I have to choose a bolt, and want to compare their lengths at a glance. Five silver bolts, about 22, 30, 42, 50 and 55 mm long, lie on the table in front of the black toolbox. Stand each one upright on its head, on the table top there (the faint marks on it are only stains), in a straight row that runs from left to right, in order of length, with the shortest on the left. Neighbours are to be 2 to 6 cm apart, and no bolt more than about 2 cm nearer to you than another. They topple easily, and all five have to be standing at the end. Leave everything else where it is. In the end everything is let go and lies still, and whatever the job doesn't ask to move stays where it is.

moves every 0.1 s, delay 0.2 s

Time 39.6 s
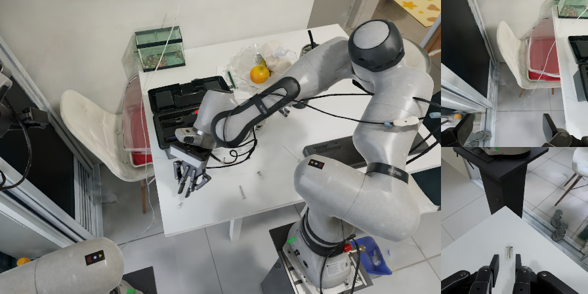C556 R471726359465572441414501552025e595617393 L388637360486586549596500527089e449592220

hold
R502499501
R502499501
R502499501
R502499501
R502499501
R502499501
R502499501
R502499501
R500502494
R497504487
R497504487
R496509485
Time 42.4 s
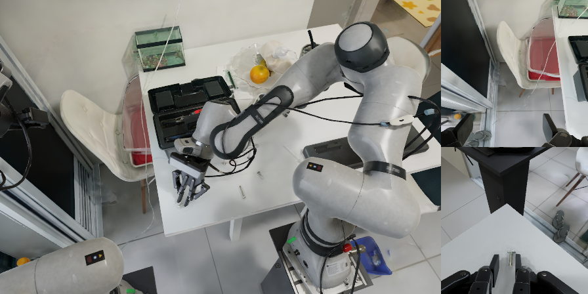C556 R470733355465572441414500551025e590619396 L388637360486586549596500527089e449592220

R494504497
R494504497
R494503497
R496502498
R497502499
hold
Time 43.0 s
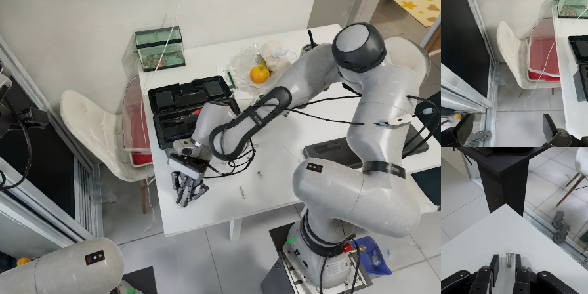C556 R468733354465572440414500551025e589620396 L388637360486586549596500527089e449592220

hold
hold
hold
hold
hold
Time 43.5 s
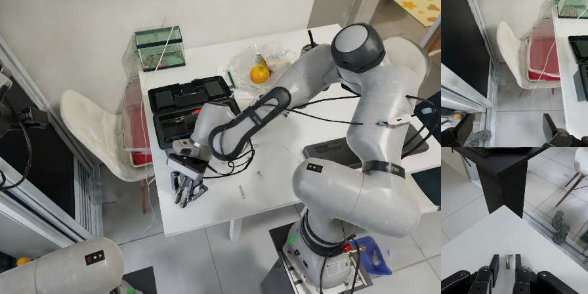C556 R468733354465572440415501552025e589621397 L388637360486586549596500527089e449592220

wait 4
R500501500500500500475
R500501500500500500475
R501502500500499500478
R501502501500500500487
R501502502
R502501502
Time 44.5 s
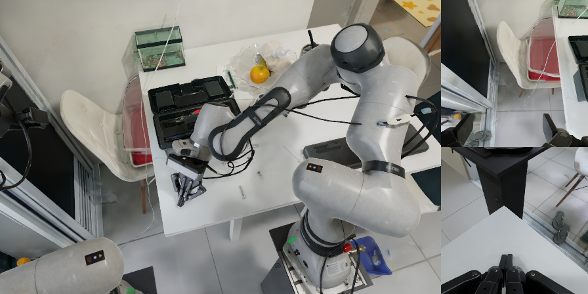C556 R468733353464572440415501552004e589621397 L388637360486586549596500527089e449592220

R502501502
R502502502
R502501502
R502501502
R502501502
R502485502
R502468502
R502468501
R505472500
R511482498
R514488496499499497496
R514490495499499497496
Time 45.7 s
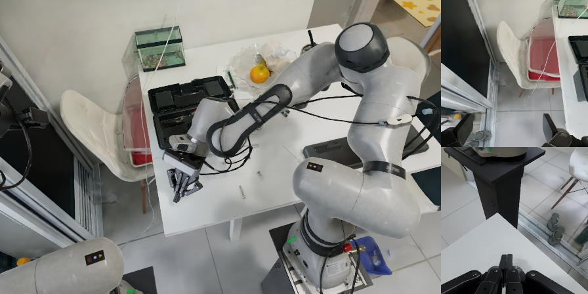C556 R465728355463572441415499553004e591620396 L388637360486586549596500527089e449592220

R512490496
R509493498
R506497500
R503500501
hold
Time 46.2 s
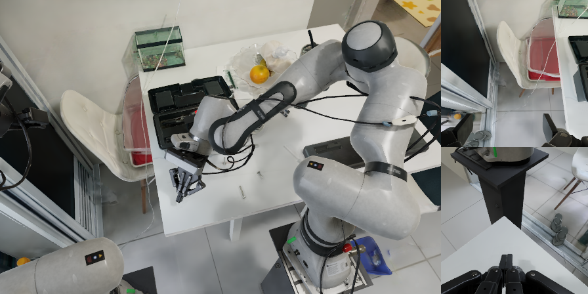C556 R469725354465572440415501552004e593617395 L388637360486586549596500527089e449592220

R498501500
R497501500
R497501500
R497501500
R497501500
R497501500
R497501500
R497501500
R497486504506497498496
R497472510513495494496
R499464515519492490496
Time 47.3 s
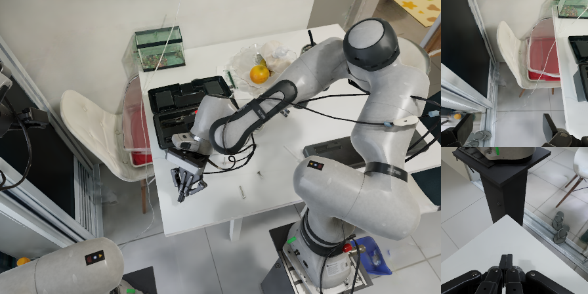C556 R469725354465573441414501552004e592613393 L388637360486586549596500527089e449592220

R506464521524492487496
R512472525527493485496
R516479527528494484496
R518485529529494485496
R517487530529495486496
